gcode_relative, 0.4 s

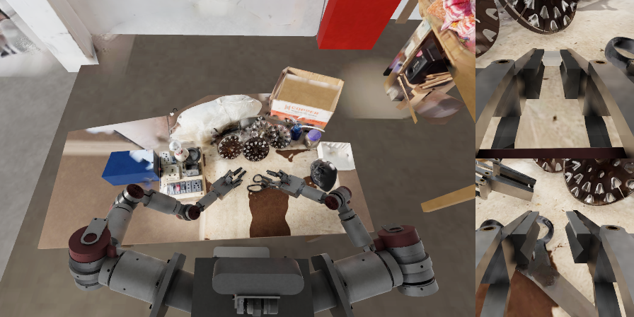R 427 -113 59, 52 66 -54, 79 -62 0, 27. L 463 11 19, 70 -60 -39, -66 -75 -1, 16. Camera -2 38 1191, 42 0 -91, 0 -100 1

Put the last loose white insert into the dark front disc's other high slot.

T1 G91 G1 X0.0 Y0.0 Z0.0 A0.0 B0.0 C0.0 S27.4
T2 G91 G1 X-0.6 Y-0.2 Z-2.7 A0.0 B0.0 C-0.4 S30.7
